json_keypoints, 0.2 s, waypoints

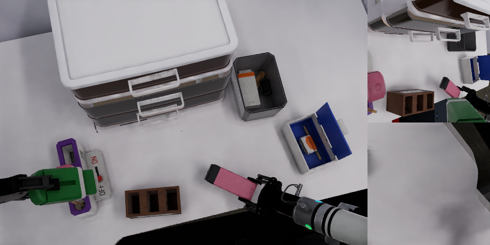R 223 -142 66, 47 54 -69, -79 62 -5, 44. L 279 231 336, -1 -71 -71, -1 -71 71, 33. Camera 159 27 978, 27 -6 -96, -21 -98 0
{"right": {"points": [166.3, -207.0, 149.0, 248.3, -161.7, 67.4, 197.9, -122.2, 63.9]}, "left": {"points": [280.8, 316.3, 420.9, 279.0, 212.6, 354.9, 279.5, 250.1, 317.4]}}

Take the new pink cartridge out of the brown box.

{"right": {"points": [157.3, -211.8, 140.3, 222.2, -155.9, 55.6, 207.5, -142.4, 55.6]}, "left": {"points": [281.5, 316.6, 420.6, 279.3, 224.5, 343.2, 279.3, 238.6, 329.0]}}
